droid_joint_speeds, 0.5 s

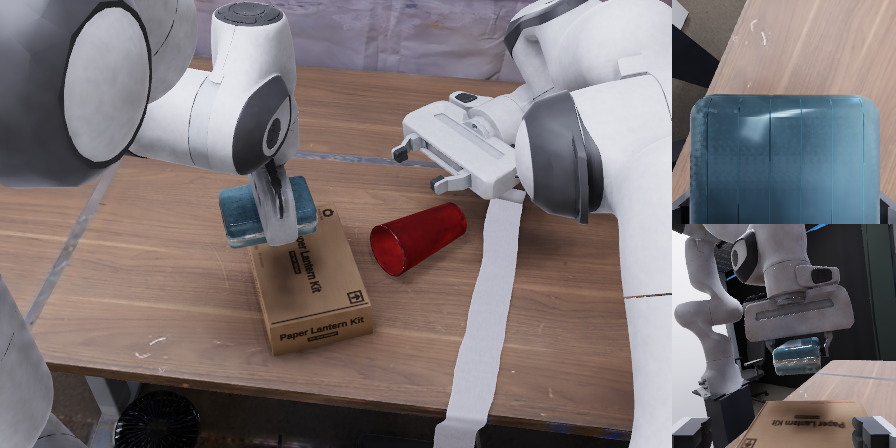R joints 13 54 -15 -79 70 62 -88, 560 -23 177, -61 79 -7, 79 59 -15, 78. L joints -31 1 21 -144 -1 145 -77, 458 167 176, 0 0 -100, 93 38 0, 77. Camera -180 4 833, 69 8 -72, 12 -99 0

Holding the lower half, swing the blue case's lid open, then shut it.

[0.04, 0.19, 0.18, 0.22, -0.06, -0.08, -0.21, 0.00, -0.10, 0.16, -0.11, 0.19, -0.09, -0.04, -0.53, 0.54]
